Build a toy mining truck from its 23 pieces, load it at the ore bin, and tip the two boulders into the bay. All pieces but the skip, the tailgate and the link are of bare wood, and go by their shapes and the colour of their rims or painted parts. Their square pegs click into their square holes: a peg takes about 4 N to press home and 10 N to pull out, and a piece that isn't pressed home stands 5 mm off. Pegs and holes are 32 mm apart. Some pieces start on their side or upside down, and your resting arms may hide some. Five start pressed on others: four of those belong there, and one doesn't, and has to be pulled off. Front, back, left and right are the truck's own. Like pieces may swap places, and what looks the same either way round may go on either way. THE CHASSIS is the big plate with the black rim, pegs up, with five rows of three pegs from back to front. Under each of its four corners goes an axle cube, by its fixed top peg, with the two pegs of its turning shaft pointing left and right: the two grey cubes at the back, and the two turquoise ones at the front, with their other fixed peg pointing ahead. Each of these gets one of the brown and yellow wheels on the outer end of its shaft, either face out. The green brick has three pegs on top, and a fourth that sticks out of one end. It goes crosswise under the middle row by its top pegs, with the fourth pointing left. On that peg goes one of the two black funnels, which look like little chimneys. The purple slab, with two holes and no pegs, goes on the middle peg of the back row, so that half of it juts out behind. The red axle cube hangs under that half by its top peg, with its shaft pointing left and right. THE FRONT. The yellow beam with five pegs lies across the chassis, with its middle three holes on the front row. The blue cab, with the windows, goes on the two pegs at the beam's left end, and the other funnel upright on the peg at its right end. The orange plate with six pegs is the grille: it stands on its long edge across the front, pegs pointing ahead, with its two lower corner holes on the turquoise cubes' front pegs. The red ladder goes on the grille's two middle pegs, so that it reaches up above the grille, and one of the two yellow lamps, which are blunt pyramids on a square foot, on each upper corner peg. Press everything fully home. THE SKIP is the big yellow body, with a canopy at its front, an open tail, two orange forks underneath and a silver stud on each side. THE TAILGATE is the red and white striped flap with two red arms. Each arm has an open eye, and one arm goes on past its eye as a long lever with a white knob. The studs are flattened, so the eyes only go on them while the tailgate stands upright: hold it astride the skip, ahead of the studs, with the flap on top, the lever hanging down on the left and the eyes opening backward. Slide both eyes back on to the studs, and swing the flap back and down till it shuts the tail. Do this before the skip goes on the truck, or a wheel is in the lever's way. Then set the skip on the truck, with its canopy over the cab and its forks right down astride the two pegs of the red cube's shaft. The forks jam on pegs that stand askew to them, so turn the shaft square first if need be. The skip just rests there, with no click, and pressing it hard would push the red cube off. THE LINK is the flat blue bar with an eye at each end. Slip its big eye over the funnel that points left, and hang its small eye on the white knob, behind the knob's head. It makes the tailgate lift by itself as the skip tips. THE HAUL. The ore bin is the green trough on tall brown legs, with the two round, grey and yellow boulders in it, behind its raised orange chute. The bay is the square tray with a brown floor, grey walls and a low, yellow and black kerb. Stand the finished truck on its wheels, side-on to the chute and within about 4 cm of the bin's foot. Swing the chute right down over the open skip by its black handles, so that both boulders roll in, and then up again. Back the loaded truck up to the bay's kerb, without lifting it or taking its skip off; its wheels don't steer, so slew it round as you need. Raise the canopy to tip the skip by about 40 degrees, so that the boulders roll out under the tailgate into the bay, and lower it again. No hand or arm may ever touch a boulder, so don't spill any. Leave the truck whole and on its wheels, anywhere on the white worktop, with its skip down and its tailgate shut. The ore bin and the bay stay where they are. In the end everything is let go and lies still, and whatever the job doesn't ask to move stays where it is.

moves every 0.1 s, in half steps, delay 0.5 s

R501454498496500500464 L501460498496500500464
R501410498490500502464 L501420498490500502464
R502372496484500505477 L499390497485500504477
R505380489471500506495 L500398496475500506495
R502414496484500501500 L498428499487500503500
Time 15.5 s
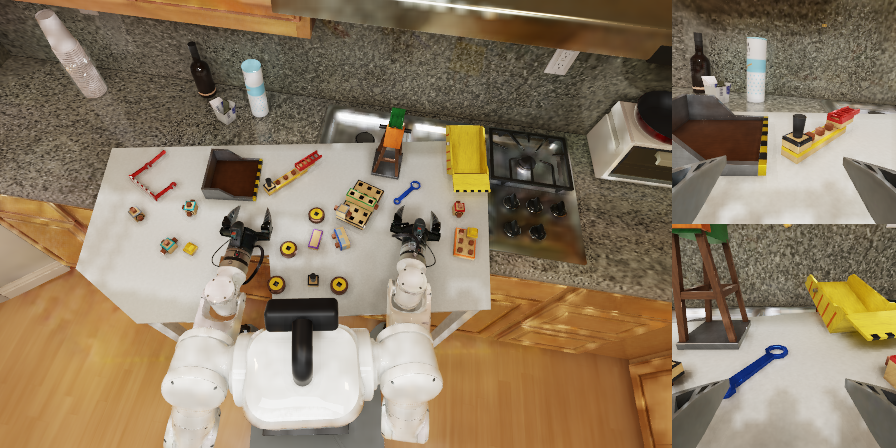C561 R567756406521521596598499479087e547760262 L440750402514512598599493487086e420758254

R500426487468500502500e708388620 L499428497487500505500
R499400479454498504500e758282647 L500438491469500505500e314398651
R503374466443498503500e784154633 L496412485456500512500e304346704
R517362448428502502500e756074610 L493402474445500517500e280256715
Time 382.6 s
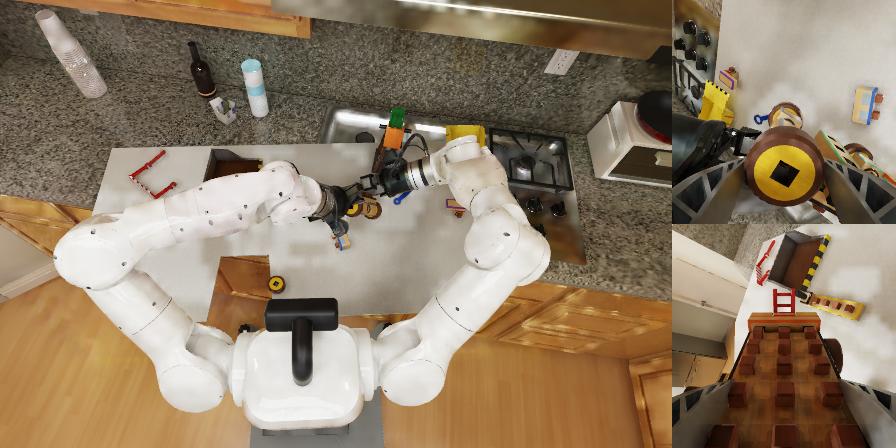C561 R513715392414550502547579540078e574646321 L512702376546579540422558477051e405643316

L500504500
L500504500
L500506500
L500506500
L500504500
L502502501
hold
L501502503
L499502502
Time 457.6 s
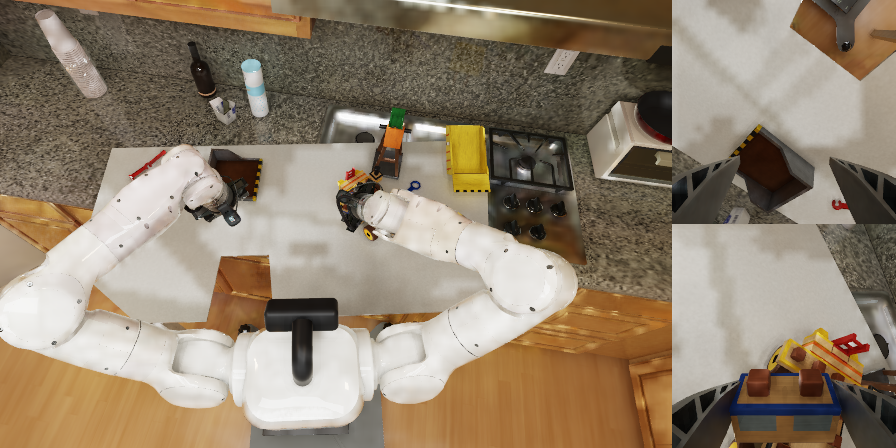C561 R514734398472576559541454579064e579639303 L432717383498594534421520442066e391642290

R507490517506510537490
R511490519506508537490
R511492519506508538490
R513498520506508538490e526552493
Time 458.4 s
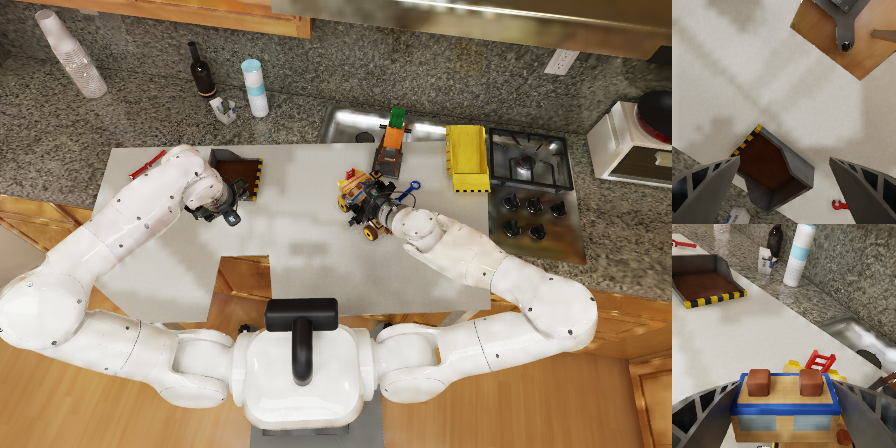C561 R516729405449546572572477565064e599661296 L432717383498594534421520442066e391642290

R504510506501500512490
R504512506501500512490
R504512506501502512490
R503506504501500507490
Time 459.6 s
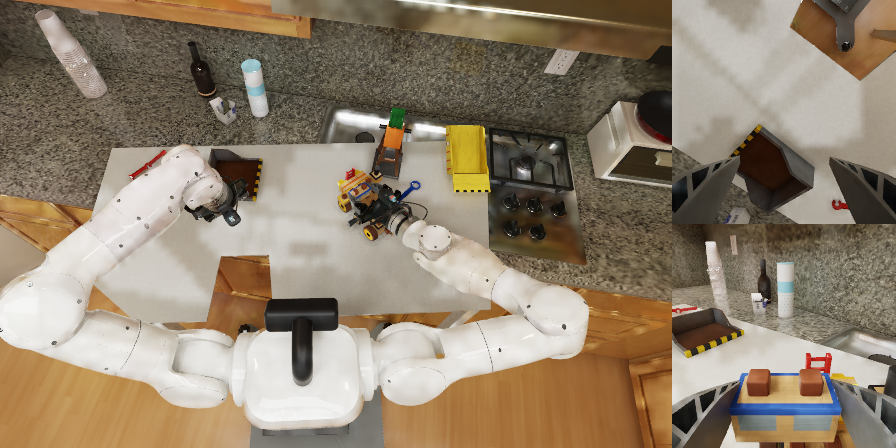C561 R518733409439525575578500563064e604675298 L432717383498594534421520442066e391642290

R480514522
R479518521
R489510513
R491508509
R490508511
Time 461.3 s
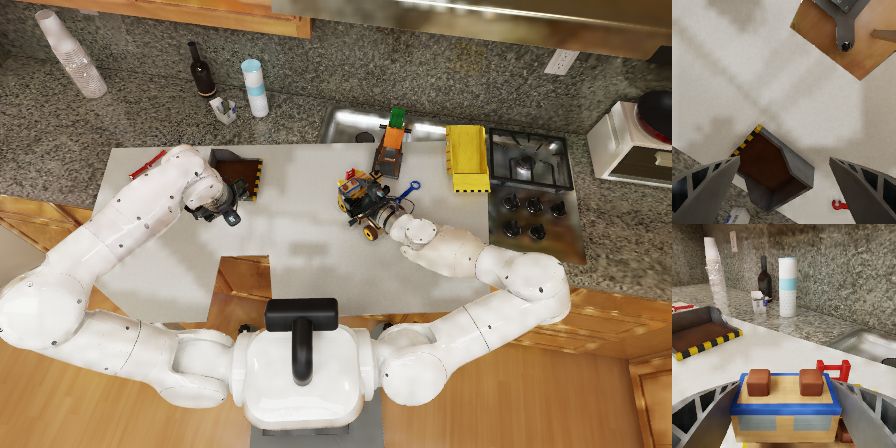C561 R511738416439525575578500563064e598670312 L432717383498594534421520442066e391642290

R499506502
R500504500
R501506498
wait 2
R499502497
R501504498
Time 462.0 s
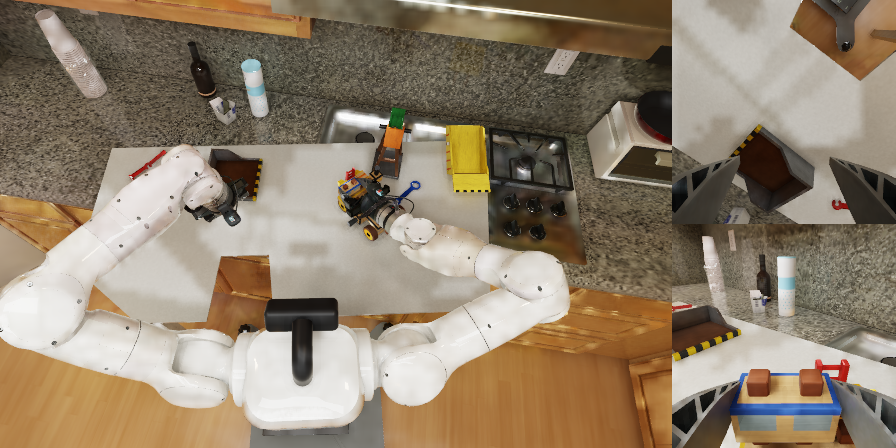C561 R511738416440526575578500563064e597670313 L432717383498594534421520442066e391642290

R500504500
hold
R498502499
hold
R499502497
hold
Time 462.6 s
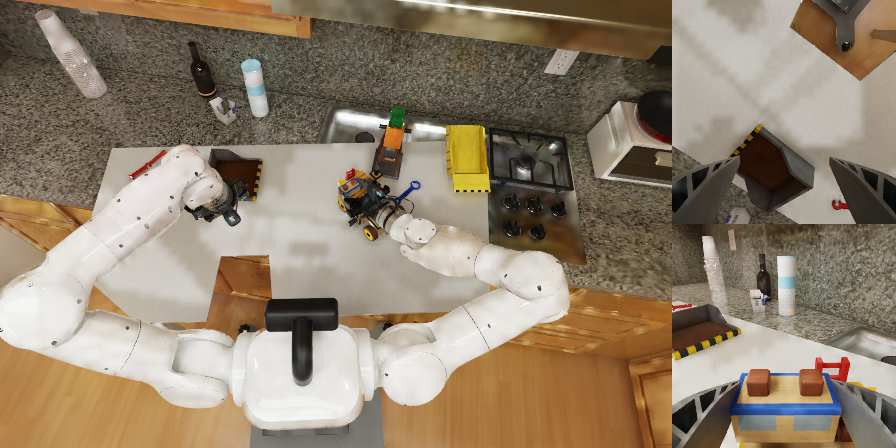C561 R511739416439526575578500563064e597671313 L432717383498594534421520442066e391642290

R501502498
R500508500
R499514502
R501520498498500499490
R504524497497500496490
R504524497496500496490
R505530494493500496490
R508534493493502496490
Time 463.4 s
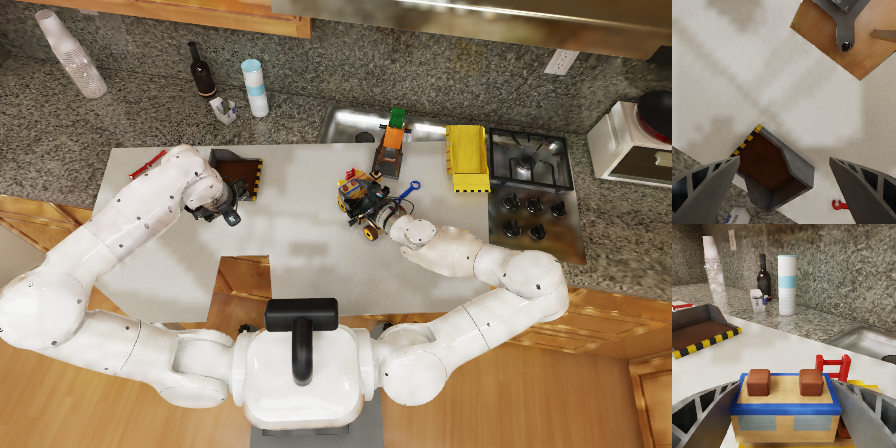C561 R511740416439525575578500563064e597671314 L432717383498594534421520442066e391642290

R508536493493502496490
R506530492495502497490
R506528492493502496490
R505518494495500497490
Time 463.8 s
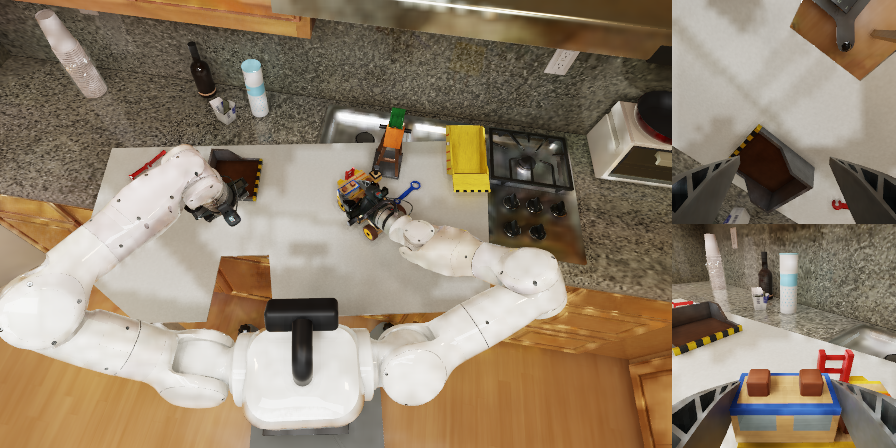C561 R511741416439525575577500563064e596671315 L432717383498594534421520442066e391642290

R504508497498500499490
R503502499
R502496501500502500490
hold
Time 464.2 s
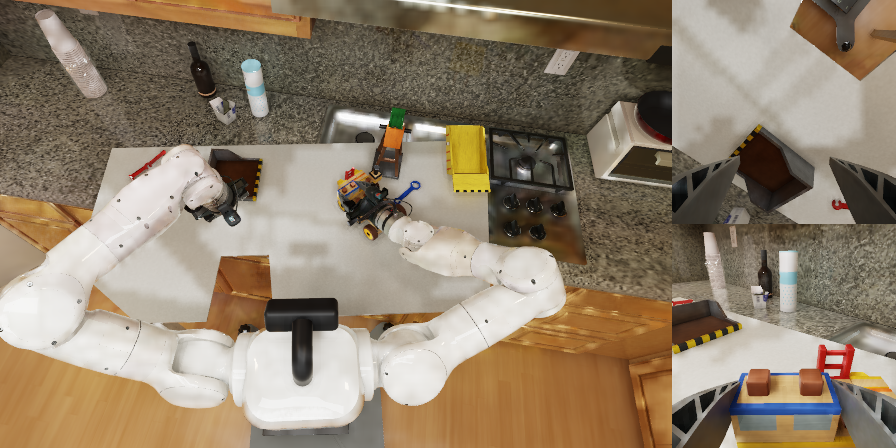C561 R511742416439526575578500563064e596671315 L432717383498594534421520442066e391642290

hold
hold
hold
hold
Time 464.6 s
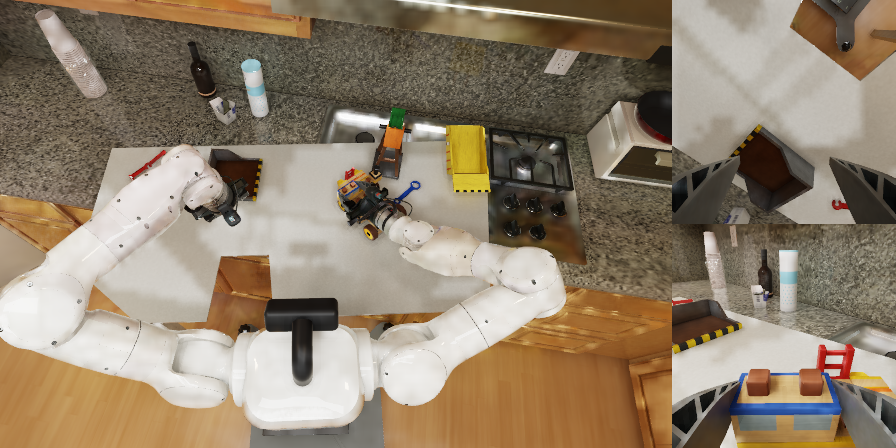C561 R511742416439526575577500563064e596671315 L432717383498594534421520442066e391642290

hold
R502500501500500500521
R502500501500500500521
R500500500500500500517
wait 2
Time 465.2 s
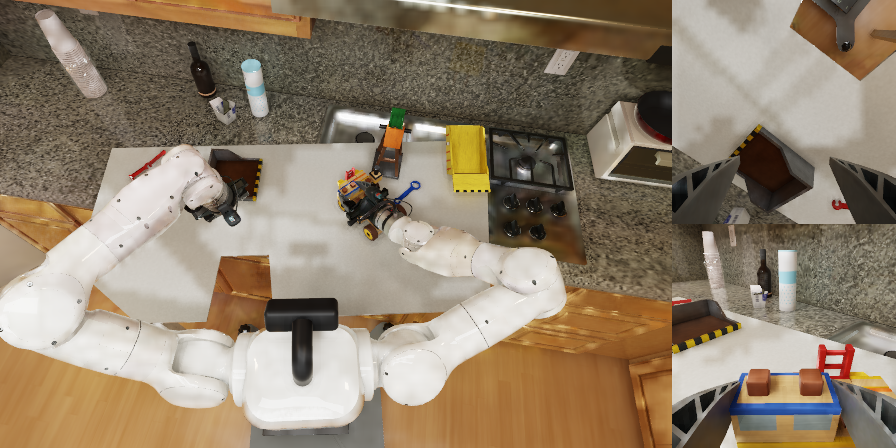C561 R511742416439526575578500563064e596671315 L432717383498594534421520442066e391642290

hold
hold
R518494478 L513504504499510502482
R536486453 L529510510498520504482
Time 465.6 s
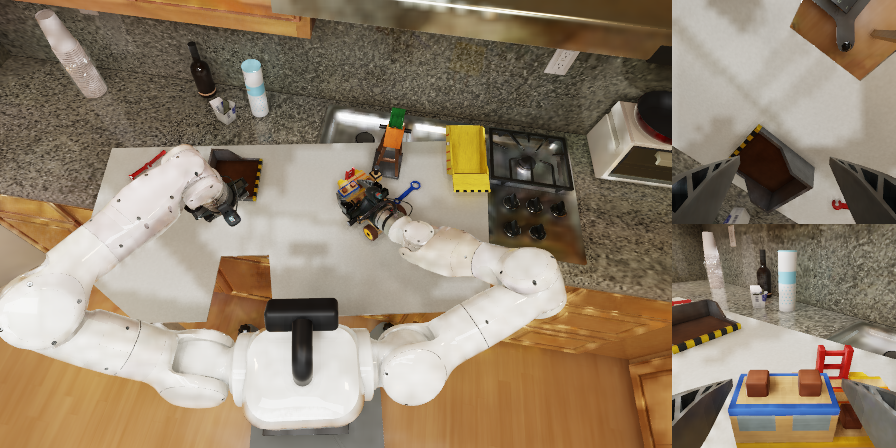C561 R511742416439526575578500563082e596671315 L432717383498594534421520442066e391642291

R542480443 L534512512498524504489
R520484463 L521508508499516502500
R525484486505492489500 L531512513502522501500
R542482492509486473500 L553518519501532503500
R559478507510488467500 L565524521499538502500
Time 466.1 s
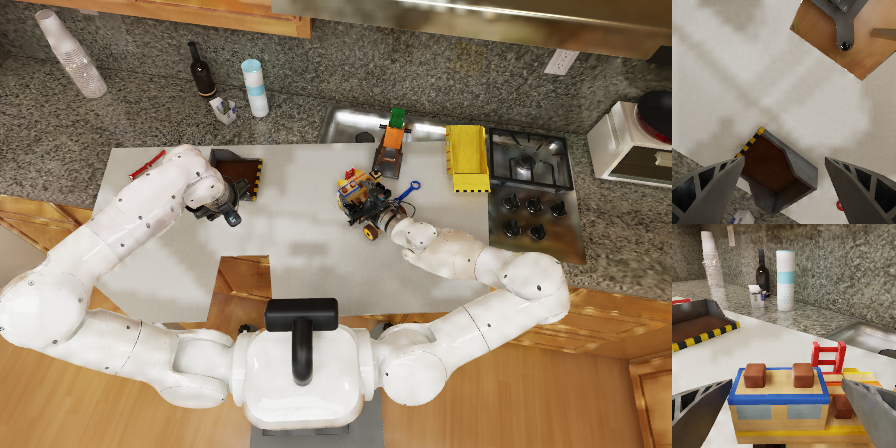C561 R514741414440526576578500562082e598672311 L434717383499594534418519446055e392641291

R558476513511486465500e487446487 L565522523501538503500
R562480515511486465500 L565524523503536504500
R564480516511484468500 L567524522503536504500
R539486511507490481500 L541516511500522500500
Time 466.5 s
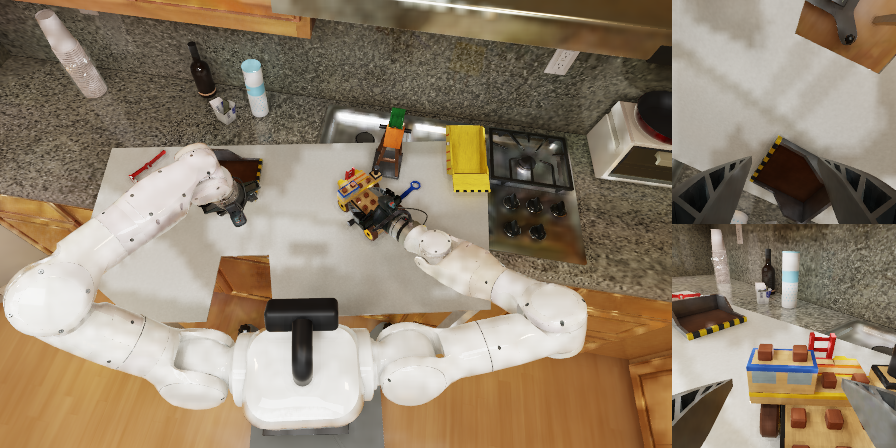C561 R521739407438529573575494566082e604674298 L441719386503594534410517460049e393641296

R541486511507492481500 L540514513502522501500
R549486509507484472500 L555518520504532502500
R540484513507490481500 L541516511502522501500
R540482513507490481500 L539514515502520501500
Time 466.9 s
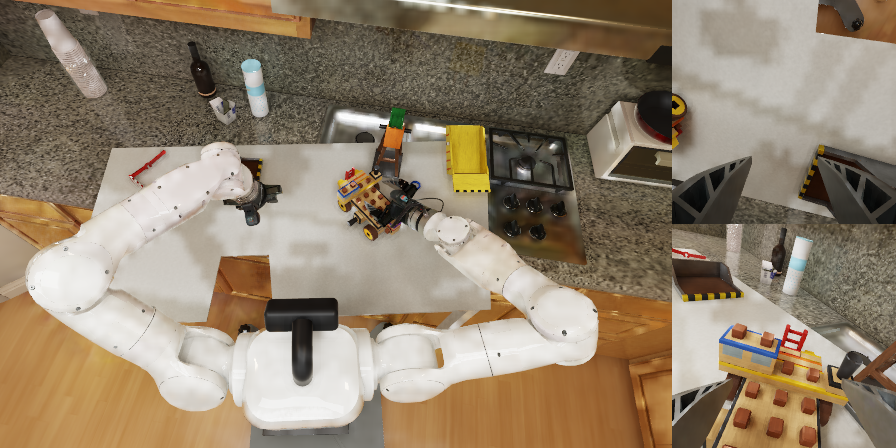C561 R532735408439539569564472572082e602666293 L454724391510594534402515487049e398641304

R547482510508482475500 L556518521505530503500
R539482512507488481500 L543516512502522501500
R541486511507488481500 L541516511502522501500
R549488509506482474500 L554518522505532503500
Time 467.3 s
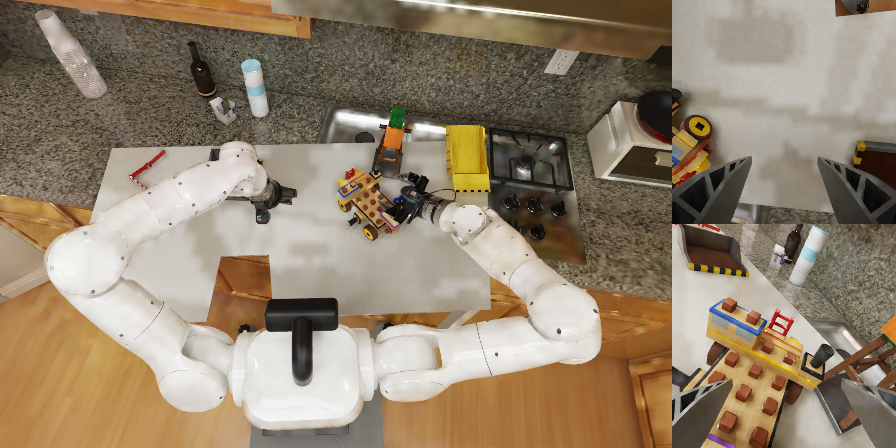C561 R541733410440546566552460575082e600661293 L464727393515593533401514505049e401643311

R540486513507490481500 L543516512504522502500
R539486511506486483500 L542514514504520500500
R547486508507478477500 L556516521508530502500
R540486513506488483500 L541516511503522499500
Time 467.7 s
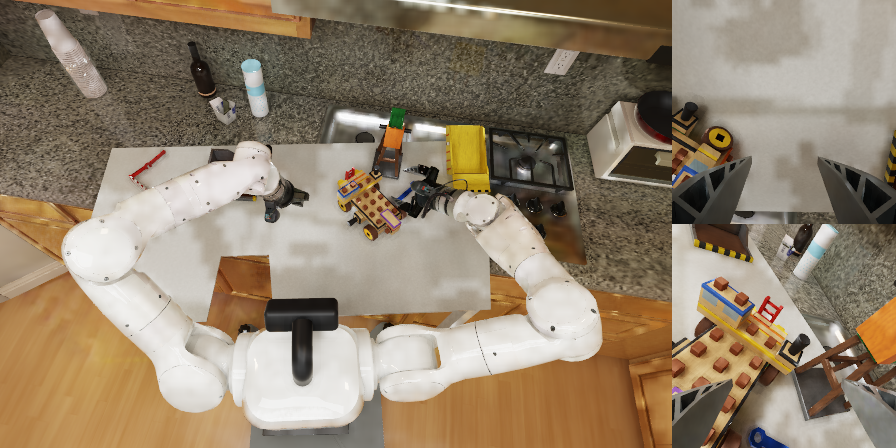C561 R549730412440551562538450578082e599659294 L472730397519593532403512522049e404645317

R539488511506488483500 L540514513503522499500
R546488507505480476500 L550516520508528502500
R539486512504486482500e487490522 L542516510504520500500
R532488511504486487500 L536512509504518500500
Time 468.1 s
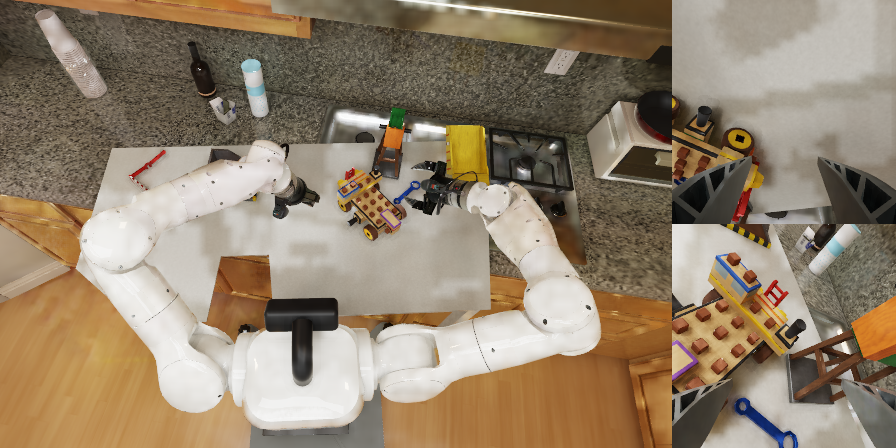C561 R557727413441557557520442579082e597657296 L482733400524592532409509541049e407648323

R533494505505484485500 L535512515506520501500e527502513
R536490509505486485500 L537514511504520500500e531498513
R522492506503490490500 L518508513504512502500
R520494505503492490500 L516504512504510500500
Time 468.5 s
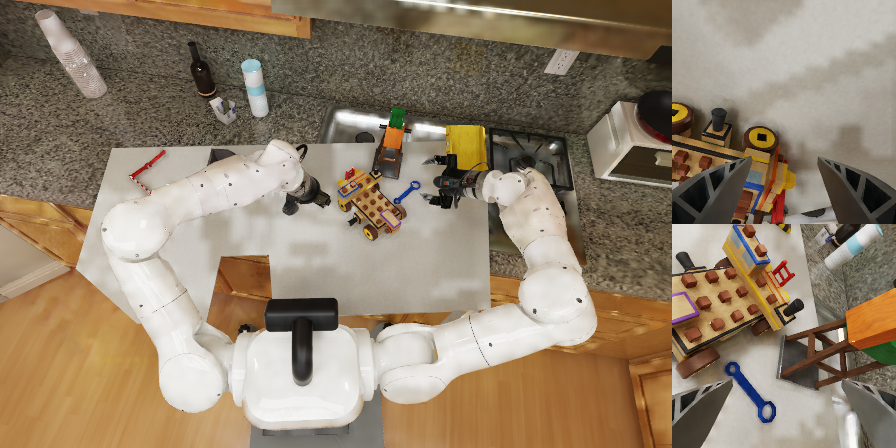C561 R566725415444563553503437577082e595656300 L491736403529591531418506557049e411653330

R516496503503490490500 L517508506504512500500
R513496504502492492500 L518508504503510499500e520492501
R513498504502492492500e508516506 L515506505503510499500e523484498
R513498502502492492500e512520504 L508502511505508503500
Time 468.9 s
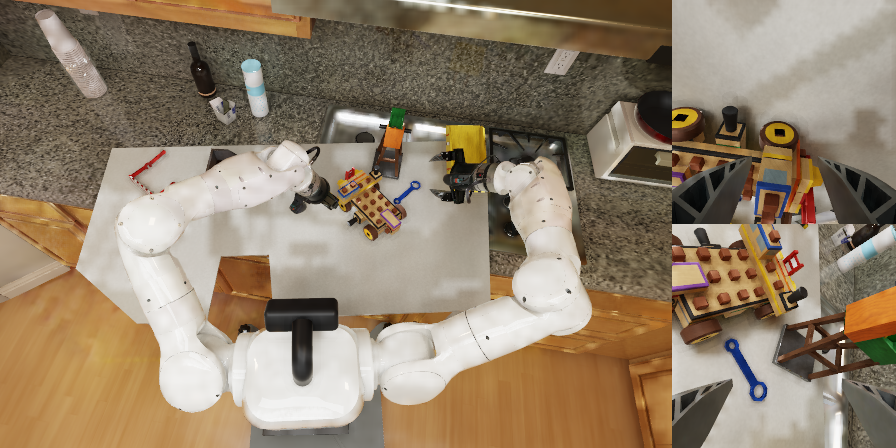C561 R572723416444567550489435575082e594655304 L498739405532590530427504568049e416654333

R512496504503494495500 L508502511504508502500
R510494503503492495500 L514502507504510500500
R508498502500494496500 L508504506
R504500502 L504502500e513488495
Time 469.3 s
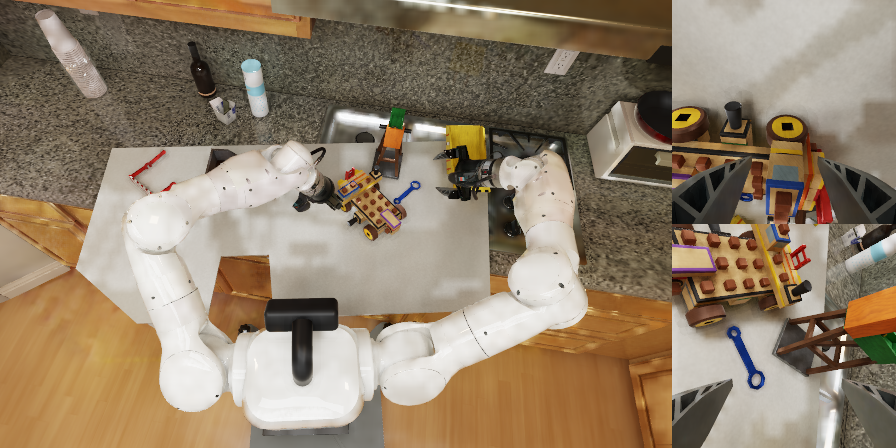C561 R575722417446569548481435573082e593656306 L502740406535589529433503574049e418654334

Re508512497 Le512488495
Re509512495 L496498503
hold
hold
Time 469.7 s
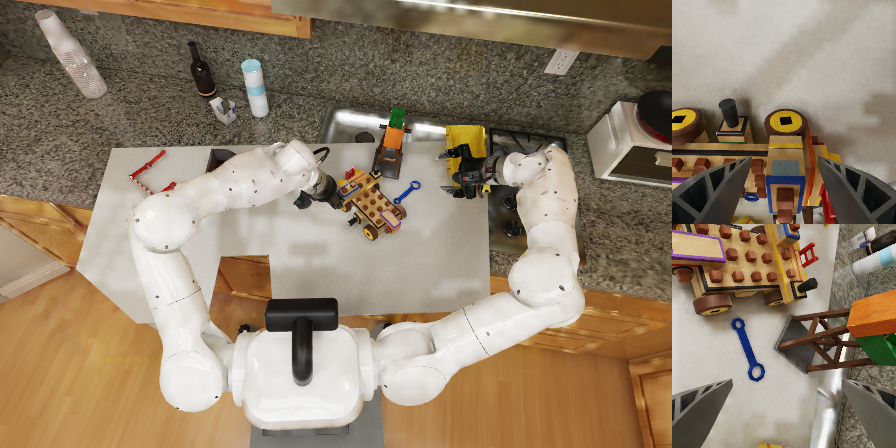C561 R578721417446571546474435571082e594658307 L504740407536588530437499578049e421653334

hold
hold
hold
hold
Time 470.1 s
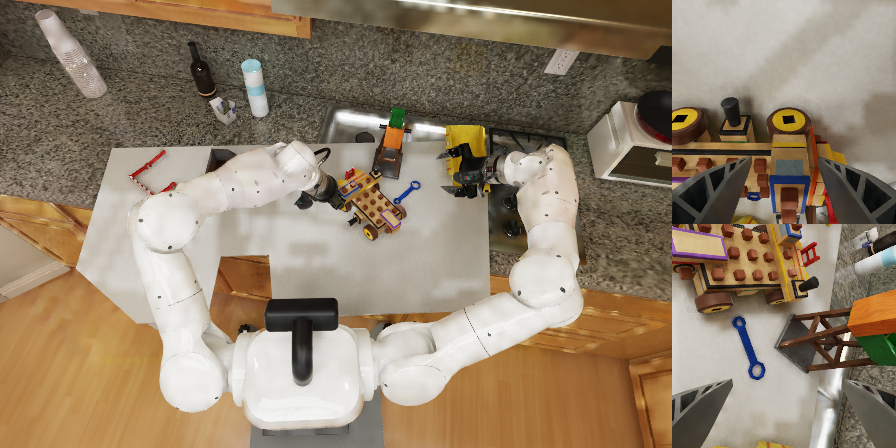C561 R578721417447571545473435571082e595659307 L504741407536588530437500578049e422652334

hold
L503506508
L508510515501498498500
L512522517
L513528511
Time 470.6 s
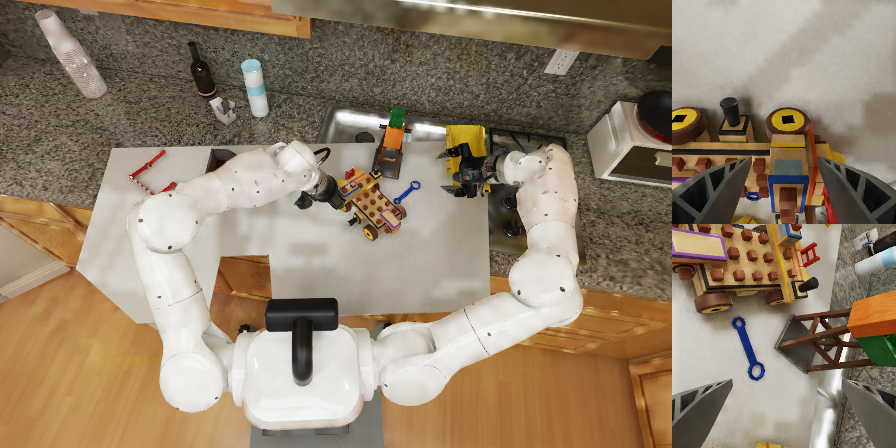C561 R578721417446571545473435571082e595659308 L504741407536588530437499578049e422652334

L510524507e523502507
L508518506e522498504
L505514507
L505512507
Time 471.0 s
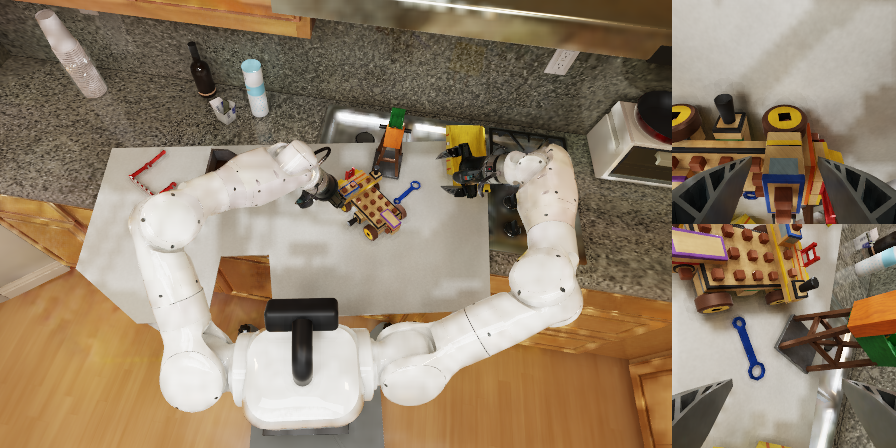C561 R578721417446571545473435571082e595659308 L505742409537588531437499578049e423653335

L507516504
L507516504
L506512505
L504510504
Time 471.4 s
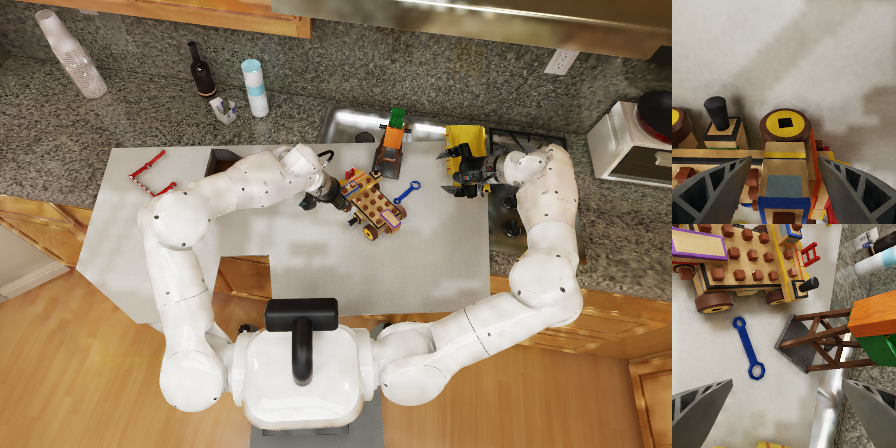C561 R578721417446571545473435571082e595659308 L507746411537588531437499577049e426654336

L504506502
L502504501
L502502501500500500460
L500502500500500500460
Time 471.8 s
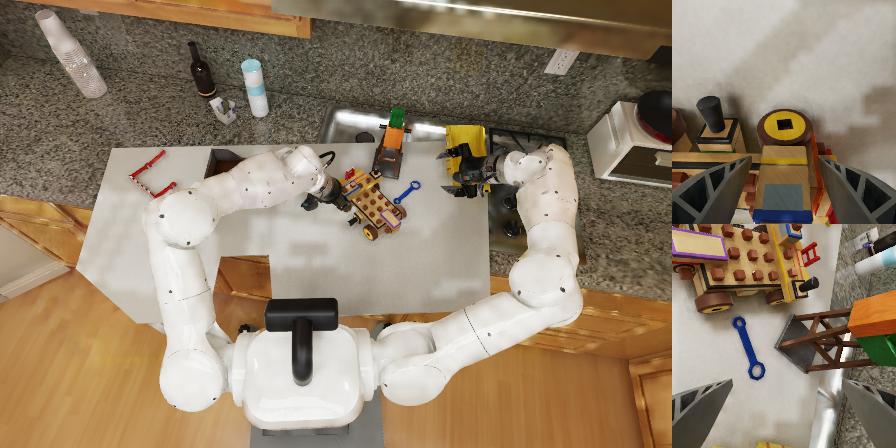C561 R578721417446571545473435571082e595659308 L508749412537588530437500577049e428656337

L501502498500500500465
L502502501500500500470
L500502500500500500470
L501502498500500500470
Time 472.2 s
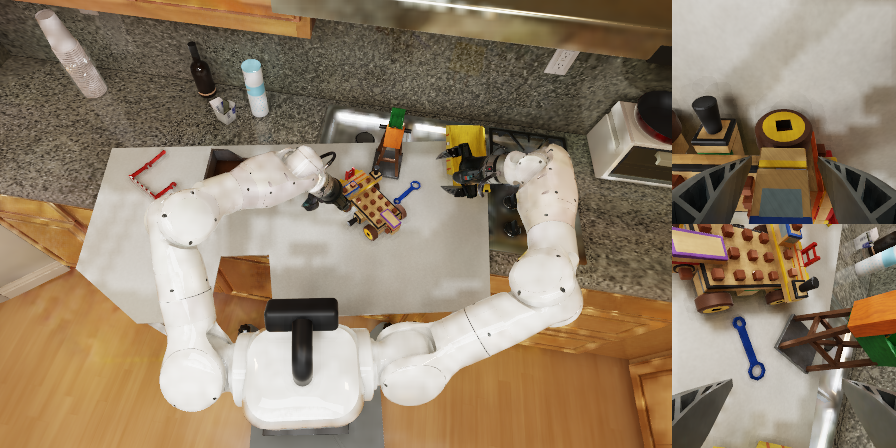C561 R578721417446571545473435571082e595659308 L508749412537588531437500577042e428656338

hold
hold
hold
hold
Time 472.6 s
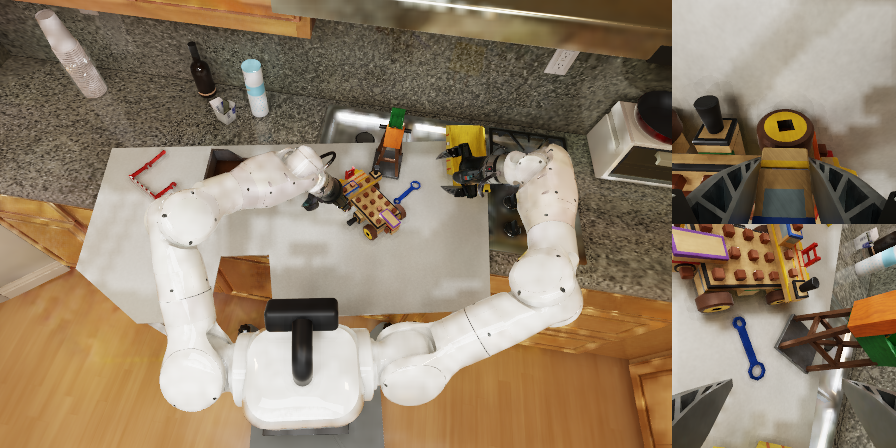C561 R578721417446571545473435571082e595659308 L508749412537588531437500577031e428656338

L485502508500502500490
L468502515
L455502523499502502490
L453502524
L450502533499506502490
L443504543499512502490
L457502537500514500490
L475502523500516500490
L500502500500524500490
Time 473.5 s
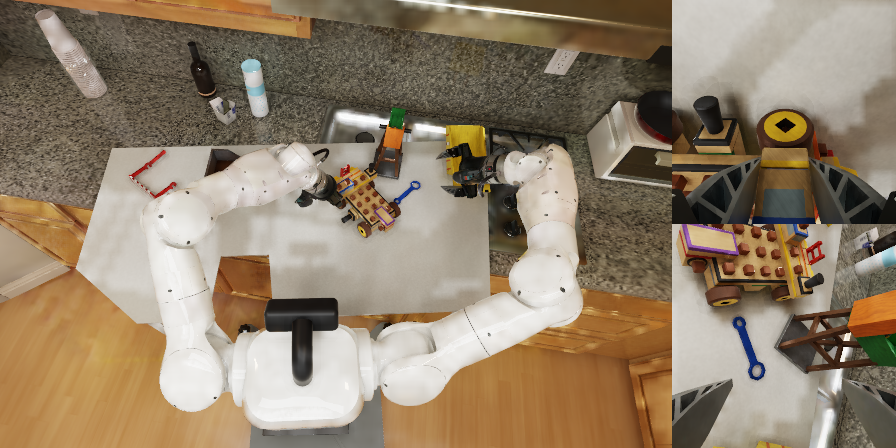C561 R578721417446571545473435571082e595659308 L503749415538588530439500579031e426657338

L512502486500528500490
L517502470499532502490
L518502464499532502490
L516502459500530500490
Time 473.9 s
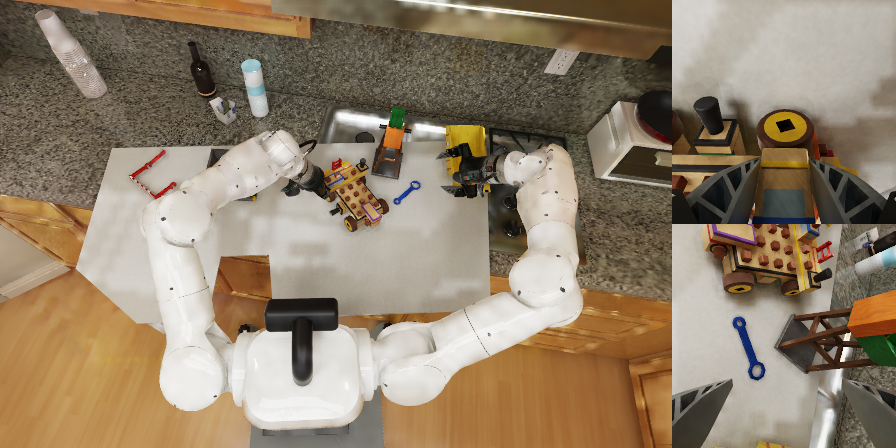C561 R578721417446571545473435571082e595659308 L496749421540588527445499584031e425660339

L512502457500530500490
L508504457499526502490
L503502466499522502490
L504502460499526502490
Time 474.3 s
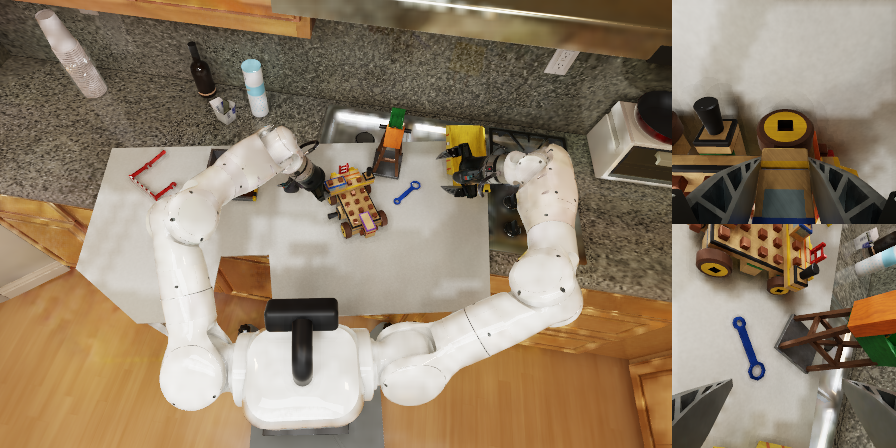C561 R578721417446571545473435571082e595659308 L498749418545588517466499594031e427661341

L504502455499530502490
L504502451499532502490
L502502450499532502490
L500502455499528502490
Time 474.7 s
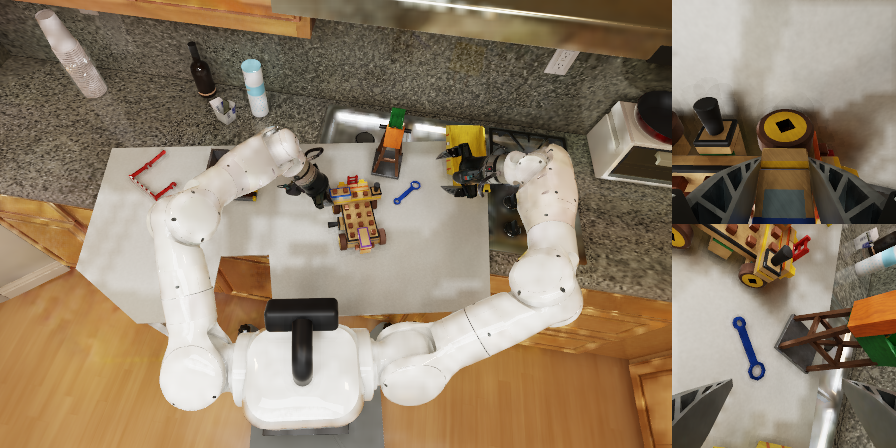C561 R578721417446571545473435571082e595659308 L501749410548587508486499599031e428661340

L499502462499524502490
L498502459500526500490
L497502456500526500490
L496502467499520502490e508492497
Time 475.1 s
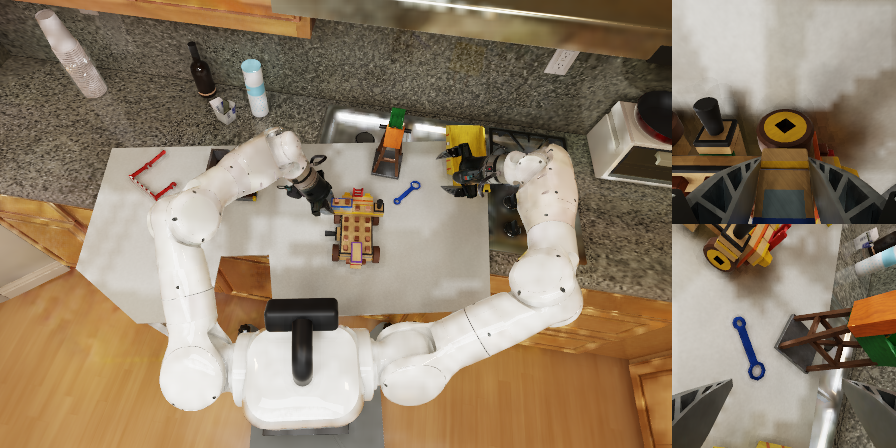C561 R578721417446571545473435571082e595659308 L502750401548588497507499600031e429660340

L494502477499516502490e508492497
L493502479499514502490
L492500480499512502490
L495500487499506502490
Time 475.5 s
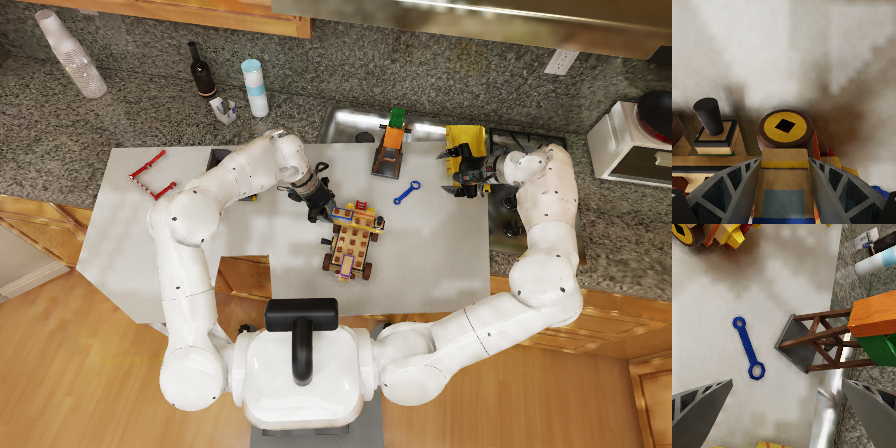C561 R578721417446571545473435571082e595659308 L503750393547588489526499597031e429659340

L497502487500506500490
L495502484500508500490
L494500481499508502490
L493500483499508502490
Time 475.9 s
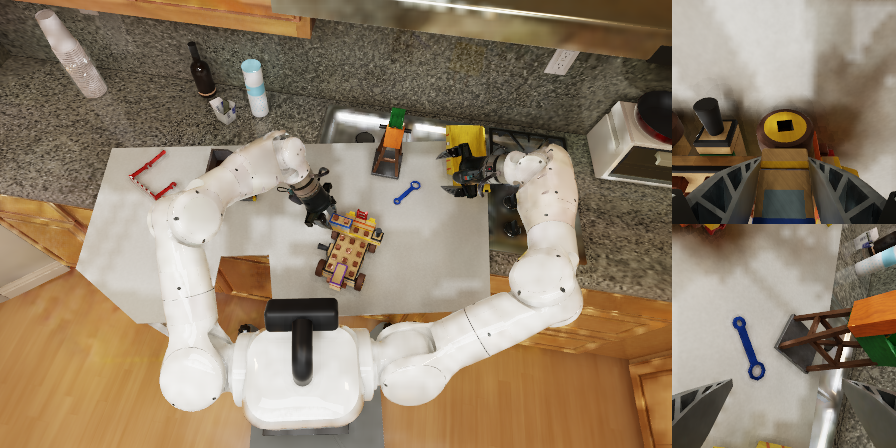C561 R578721417446571545473435571082e595659308 L502750388545588483537499593031e430658339

L495500487500508500490
L495502491
L497502496
hold
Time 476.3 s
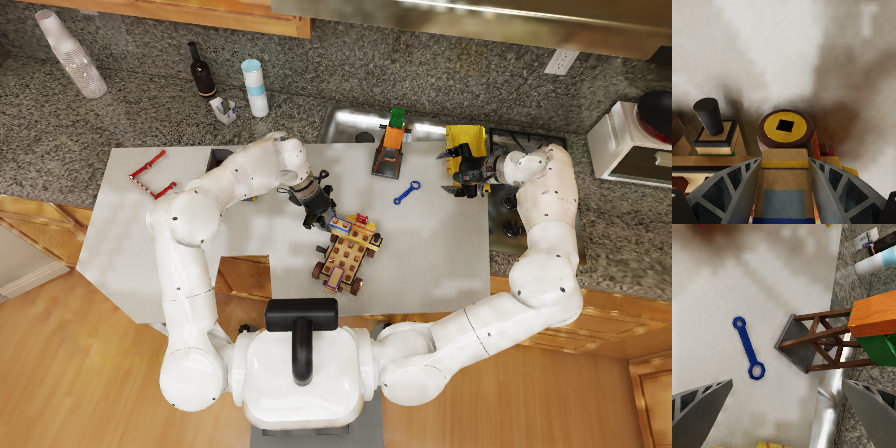C561 R578721417446571545473435571082e595659308 L502750385544588481541499591031e429658339

hold
L498500499499500502518
L498500499499500502518
L498500499500500500515
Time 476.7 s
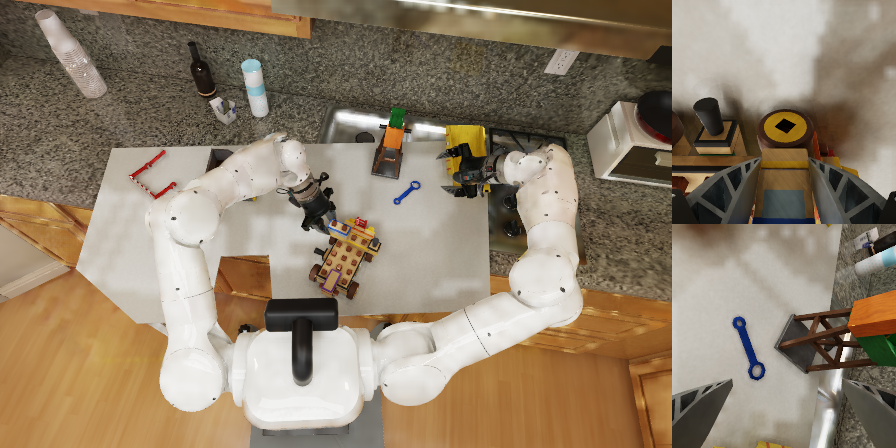C561 R578721417446571545473435571082e595659308 L501750383543588479545499589031e429657339

hold
hold
hold
hold
R517512511503502490460 L488474507
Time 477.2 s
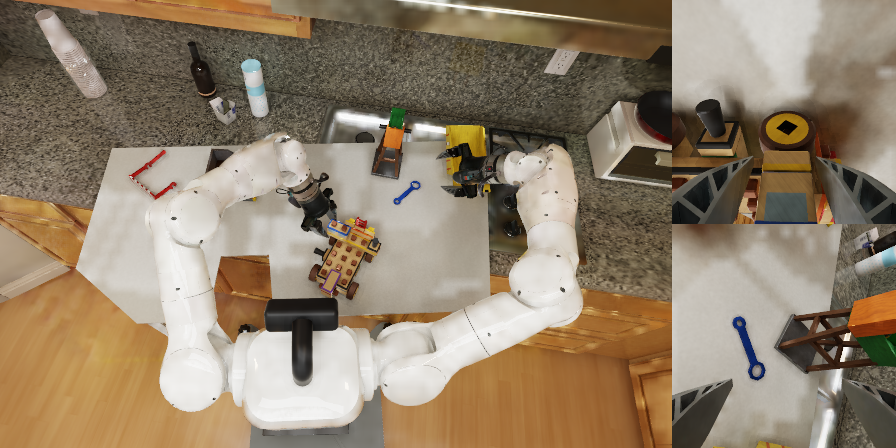C561 R578721417446571545473435571082e595659308 L501750383543588479545500589047e429657339

R534526521503504479460 L476448513
R541534525503504477461 L471430523
R526524515503502486480 L481452515
R536524518504502482492e501510507 L475468514499488506500
R548528528507500472500e498508513 L463476511496480513500
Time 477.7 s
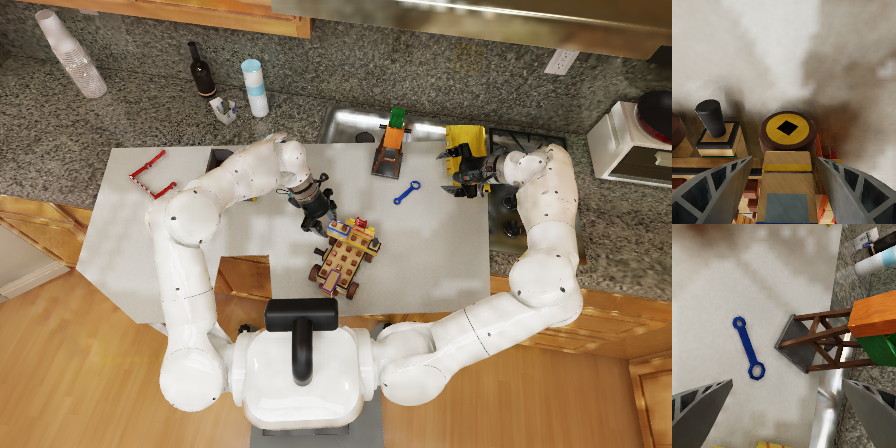C561 R579721418448572546473435571076e594659308 L500750383543588478545500589047e429657338

R535522524506500478500 L470480512499484511500
R534518526507498477500 L466492510498480513500
R544522533509494469500 L455502509496470518500
R548524535508490466500 L446504511495466520500
